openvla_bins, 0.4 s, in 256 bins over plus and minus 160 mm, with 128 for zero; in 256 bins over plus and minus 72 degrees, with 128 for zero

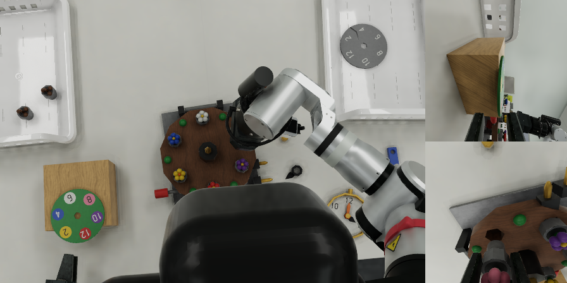R 56 -30 1095, -24 17 96, -8 98 -19, 32. L -305 260 1068, 9 -94 33, 2 -33 -94, 23. Camera 1181, 0 -19 -98

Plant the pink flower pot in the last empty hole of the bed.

128 128 131 128 131 128 0 129 127 128 128 128 128 66
